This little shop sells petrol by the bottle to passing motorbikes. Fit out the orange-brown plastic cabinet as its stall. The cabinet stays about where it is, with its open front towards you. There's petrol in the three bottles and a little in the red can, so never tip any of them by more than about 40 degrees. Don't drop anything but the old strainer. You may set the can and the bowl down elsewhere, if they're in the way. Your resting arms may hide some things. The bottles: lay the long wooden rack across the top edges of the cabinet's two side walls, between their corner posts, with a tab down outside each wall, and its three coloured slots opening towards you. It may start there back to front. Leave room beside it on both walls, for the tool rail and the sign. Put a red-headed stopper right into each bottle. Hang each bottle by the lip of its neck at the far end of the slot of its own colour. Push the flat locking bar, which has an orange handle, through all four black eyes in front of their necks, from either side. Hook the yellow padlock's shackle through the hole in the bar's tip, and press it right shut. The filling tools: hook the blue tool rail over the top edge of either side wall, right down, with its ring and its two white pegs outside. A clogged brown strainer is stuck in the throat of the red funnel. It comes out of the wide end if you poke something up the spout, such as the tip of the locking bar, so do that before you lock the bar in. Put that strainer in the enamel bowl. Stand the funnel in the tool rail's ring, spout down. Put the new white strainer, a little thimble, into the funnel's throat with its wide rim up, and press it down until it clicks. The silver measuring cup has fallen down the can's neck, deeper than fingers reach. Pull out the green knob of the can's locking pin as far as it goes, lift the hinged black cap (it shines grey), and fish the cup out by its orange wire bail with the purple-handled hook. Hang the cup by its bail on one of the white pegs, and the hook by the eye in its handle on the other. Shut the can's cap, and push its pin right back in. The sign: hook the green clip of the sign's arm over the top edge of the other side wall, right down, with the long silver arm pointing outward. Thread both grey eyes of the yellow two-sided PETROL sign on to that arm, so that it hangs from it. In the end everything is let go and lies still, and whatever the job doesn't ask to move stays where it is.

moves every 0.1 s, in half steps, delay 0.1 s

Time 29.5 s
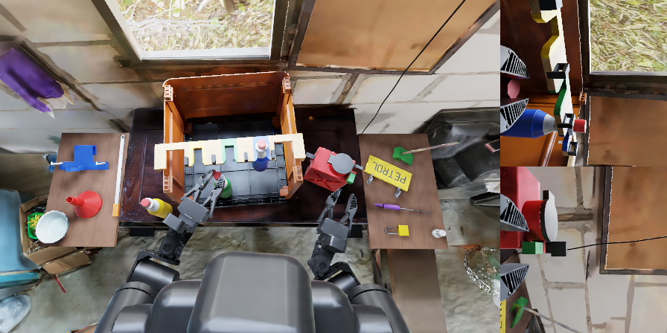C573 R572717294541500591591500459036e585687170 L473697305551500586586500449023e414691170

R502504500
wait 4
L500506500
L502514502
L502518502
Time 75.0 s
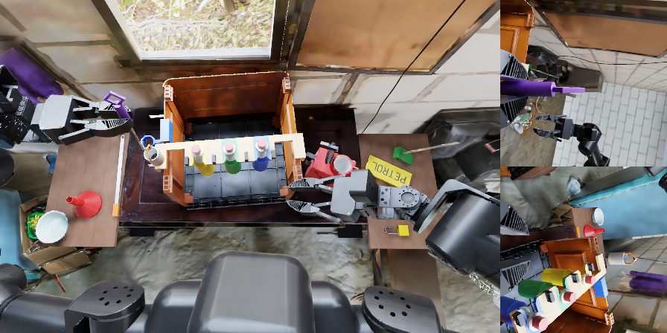C573 R521660281419556516523506597028e624607208 L435626316599511507509485402016e367647232

R546534538487506467500 L432536559509482507490
R539532544487504469500 L434550559508484503490
R542534552487506467500 L431556557508484503490
R547538570484508457500 L434564559506486501490
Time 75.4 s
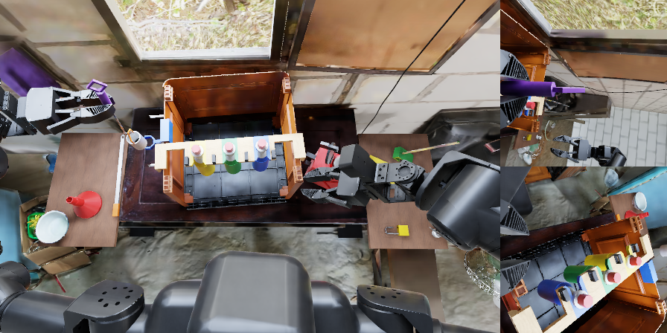C573 R531667289435575512529509595028e618595218 L421635328596516521522493403016e368649234

R555540583481508450500 L437566557506490497490e522548534
R554538595483506447500 L443566556506492495490e526552542
R553534601482508446500e370448624 L447566556507492493490
R551534603486506443500 L461566554507492491490
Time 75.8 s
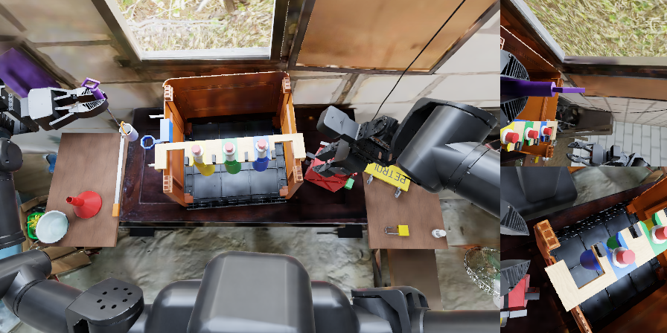C573 R542674306466594504538509592028e596578238 L409649339595514529529497404016e372657240

R547536604488504441500 L473570553507494489490
R536544573491504453500 L489568547507496489490
R521550544497502466500 L499568546505496487490
R512532519498502482500e484528540 L511552533505498487490
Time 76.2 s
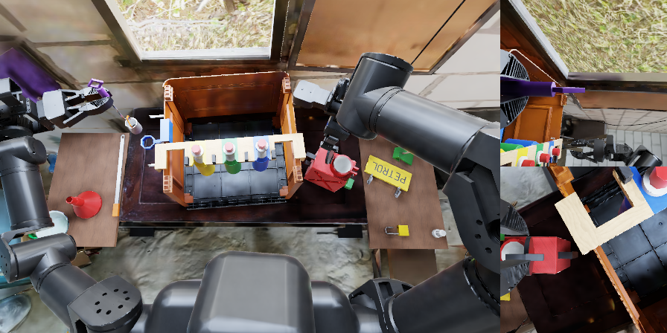C573 R550682323501600498542501591028e572576259 L404664349594506533533500406016e379665249

R503512506497500494500e514522521 L521536524503500490490
L513516511
L504504504
L498496500
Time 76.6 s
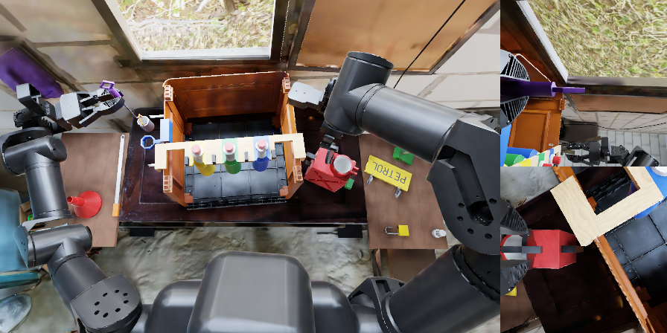C573 R551685325506600497542500591028e571579263 L407671354594501533533500406016e385669255

hold
hold
hold
hold
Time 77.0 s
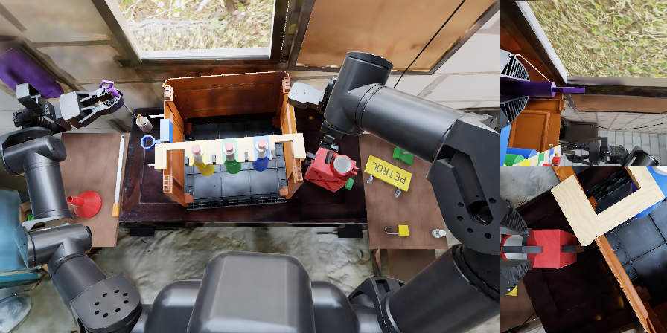C573 R551685325506600496543500590028e571579263 L407670354594500533533500406016e385669255

hold
hold
hold
hold
hold
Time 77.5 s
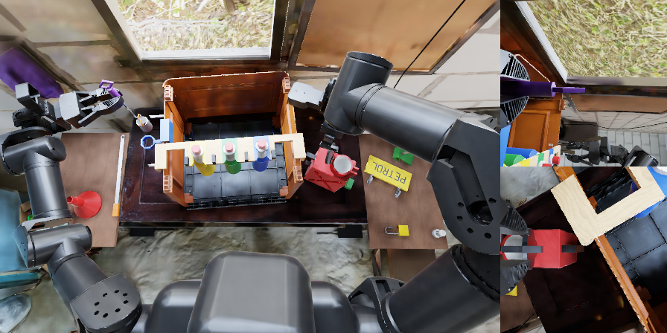C573 R551685325506600496543500590028e571579264 L407670354594500533533500406016e385669255

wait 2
R502520502 L514494503
R502538504 L529486507500502500490
R502550500 L535484506500504500490
R504550498e523532524 L537484508500504500490
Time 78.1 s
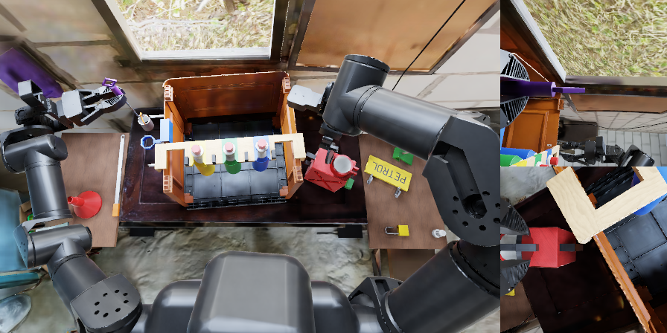C573 R552689325507600497542500591028e571581266 L410669354595501532532500405016e385669255

R504538496e524528518 L537490504
R498526496 L538496502
R496510498502498500472 L536502500
R498504498502498500472 L536502500
